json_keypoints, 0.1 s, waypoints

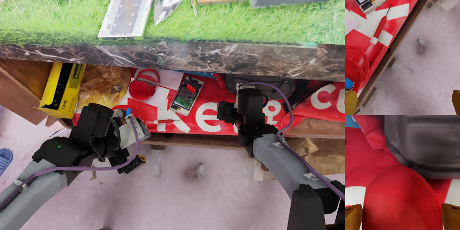R 482 -208 55, 68 1 -74, 1 -100 0, 74. L 309 105 122, 32 -47 -82, -84 -55 -1, 92. Camera 155 -20 760, 37 3 -93, 8 -100 0
{"right": {"points": [400.2, -208.3, 142.8, 481.0, -160.5, 54.5, 482.0, -254.7, 54.6]}, "left": {"points": [271.1, 161.2, 220.5, 262.6, 74.1, 121.0, 356.4, 135.8, 122.4]}}

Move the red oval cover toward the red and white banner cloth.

{"right": {"points": [401.5, -208.9, 142.7, 481.5, -166.9, 53.4, 482.2, -250.2, 53.8]}, "left": {"points": [271.1, 161.2, 220.5, 262.4, 74.1, 121.0, 356.5, 135.9, 122.4]}}
